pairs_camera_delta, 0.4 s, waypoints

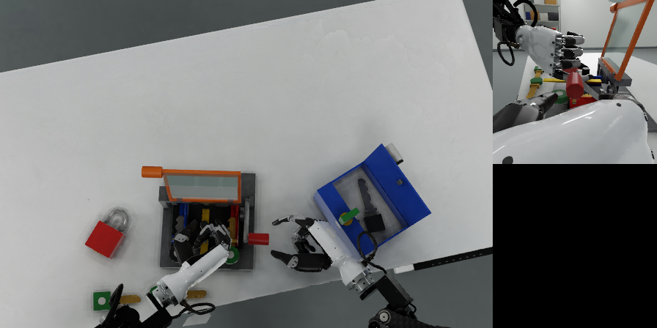R 55 146 1185, -99 -3 10, 5 -97 22, 48, tips -18 111 203, -17 180 219, -32 110 174, -53 115 167, -72 125 156. L -81 118 1210, -6 -71 70, 100 -3 6, 35, tips 30 111 190, 32 182 200, 39 126 148, 60 131 142, 81 134 135. Camera 1276, 0 -25 -97

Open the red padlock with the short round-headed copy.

R: position x=-2 y=+0 z=-3 rotation rx=+2.0 ry=+0.9 rz=-1.2 grip=-2 thumb thumb_x=+0 thumb_y=+0 thumb_z=+0 index index_x=+0 index_y=-1 index_z=+0 middle middle_x=+0 middle_y=+0 middle_z=+0 | L: position x=+1 y=+8 z=-6 rotation rx=-0.2 ry=-0.4 rz=+0.6 grip=+6 thumb thumb_x=+0 thumb_y=+0 thumb_z=+0 index index_x=+0 index_y=+0 index_z=+0
